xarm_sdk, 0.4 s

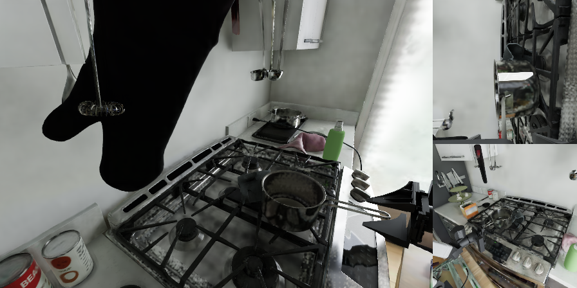R 398 62 150, 98 -14 -14, -14 0 -99, 68. Camera 504 547 508, 51 -74 -43, -83 -56 -2
arm.set_servo_cartesian([397.8, 62.3, 150.0, -98.1, -1.1, -98.0])
arm.set_gripper_position(779)

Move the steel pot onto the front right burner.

arm.set_servo_cartesian([407.4, 61.2, 149.0, -98.2, -1.3, -98.1])
arm.set_gripper_position(772)
